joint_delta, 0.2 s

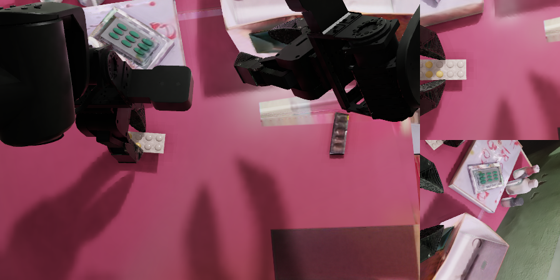R joints -106 -51 103 -112 -114 38 -26, 519 -59 179, 50 43 -75, 65 -76 0, 49. L joints 76 140 67 -111 50 54 -38, 427 114 42, -1 -18 -98, -100 4 0, 31. Camera 156 -7 856, 32 1 -95, 3 -100 0

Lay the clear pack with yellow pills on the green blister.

R516441506437461464411495 L483503498505490496471493
